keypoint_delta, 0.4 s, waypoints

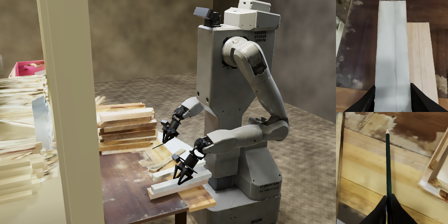R -24 918 1977, -50 68 -54, -73 0 68, 6. L 46 903 1491, -59 75 -31, -47 -1 88, 41. Camera 979, 0 34 94, 100 0 0

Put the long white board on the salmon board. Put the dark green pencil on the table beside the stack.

R502495494496500504505500496 L495494514518500465479499537
